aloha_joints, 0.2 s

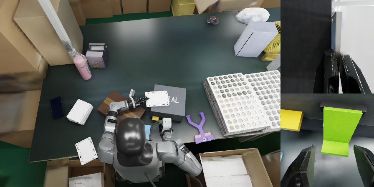R joints 17 -43 13 -46 64 34 -48, 203 -182 50, 71 -5 -70, -7 -100 0, 51. L joints -58 12 -5 52 -89 67 -13, 349 -79 149, 25 -97 -2, 0 -2 100, 6. Camera -131 -30 1120, 47 0 -88, -5 -100 -2
[-1.021, 0.215, -0.094, 0.901, -1.554, 1.169, -0.221, 0.07, 0.303, -0.749, 0.232, -0.807, 1.111, 0.598, -0.844, 0.63]

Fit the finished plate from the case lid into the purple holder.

[-1.002, 0.200, -0.014, 0.810, -1.666, 1.203, -0.041, 0.00, 0.298, -0.757, 0.224, -0.807, 1.138, 0.609, -0.855, 0.65]
